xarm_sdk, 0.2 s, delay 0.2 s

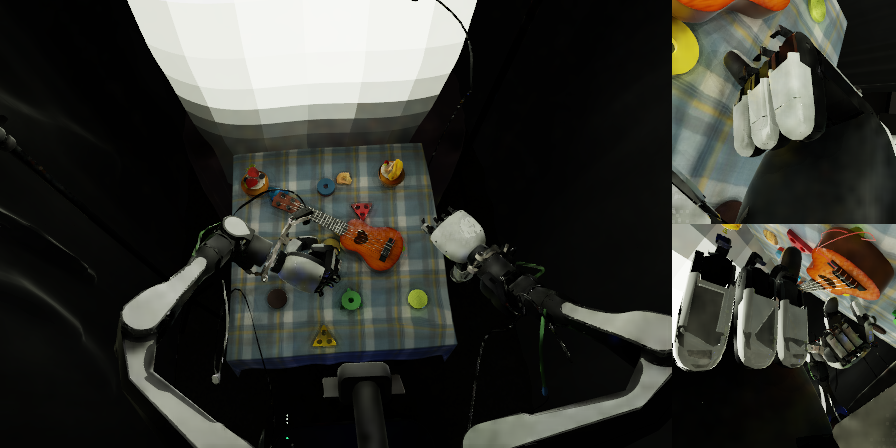R 403 -220 67, 2 42 -91, -87 -44 -22, 93, tips 37 135 71, 40 13 87, 26 79 3, 39 82 -12, 57 74 -22. L 423 41 30, 43 -39 -81, -70 -71 -3, 54, tips 21 -112 82, 23 -37 89, 19 -76 14, 35 -76 4, 52 -75 -7. Camera 71 33 1095, 37 -2 -93, -6 -100 -1
right.set_servo_cartesian([403.1, -219.7, 67.3, -166.4, 20.8, -58.4])
right.set_gripper_position(850)
right.move_thumb(36.5, 135.3, 71.1)
right.move_index(39.6, 13.4, 87.2)
right.move_middle(25.9, 79.4, 3.5)
right.move_ring(39.2, 82.0, -12.1)
right.move_little(56.6, 73.7, -21.7)
left.set_servo_cartesian([423.1, 41.0, 29.7, -177.9, -35.9, -45.8])
left.set_gripper_position(487)
left.move_thumb(21.1, -112.3, 82.5)
left.move_index(22.7, -36.8, 88.8)
left.move_middle(18.7, -76.0, 14.2)
left.move_ring(35.1, -75.5, 3.6)
left.move_little(51.8, -75.0, -7.0)

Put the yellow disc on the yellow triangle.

right.set_servo_cartesian([403.1, -219.7, 67.4, -166.4, 20.8, -58.4])
left.set_servo_cartesian([431.4, 40.3, 29.6, -178.0, -36.4, -45.7])
left.set_gripper_position(543)
left.move_thumb(21.2, -111.8, 82.5)
left.move_index(22.7, -37.2, 88.7)
